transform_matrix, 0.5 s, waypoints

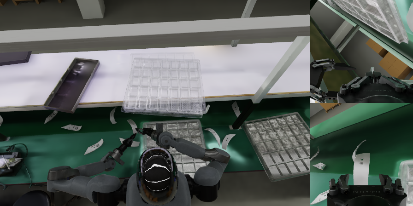R 474 103 209, 58 59 -56, 28 -79 -55, 67. L 459 141 151, 75 -66 -3, 48 58 -65, 3. Camera -137 3 1429, 56 -2 -83, -6 -100 -2
right matrix: 0.768 0.279 0.577 0.474 -0.159 -0.789 0.594 0.103 0.621 -0.548 -0.561 0.209; gripper: 0.067
left matrix: -0.448 0.485 0.751 0.459 -0.475 0.583 -0.659 0.141 -0.757 -0.652 -0.031 0.151; gripper: 0.003

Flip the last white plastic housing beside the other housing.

right matrix: 0.787 0.260 0.560 0.492 -0.176 -0.775 0.607 0.113 0.591 -0.577 -0.564 0.196; gripper: 0.068
left matrix: -0.347 0.577 0.740 0.451 -0.319 0.669 -0.671 0.132 -0.882 -0.469 -0.048 0.141; gripper: 0.000
